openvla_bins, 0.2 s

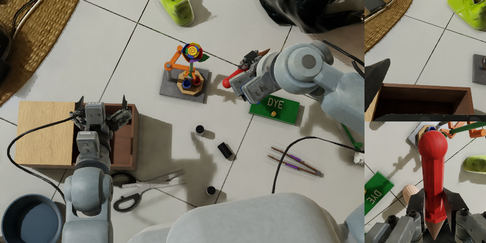R 147 -123 1200, -25 -10 96, -54 -82 -22, 21. L -198 -65 1239, -1 -71 71, 100 -3 -1, 101. Camera 1435, 0 -17 -99

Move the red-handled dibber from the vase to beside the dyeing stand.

123 134 133 132 150 105 0 128 128 128 128 128 128 255
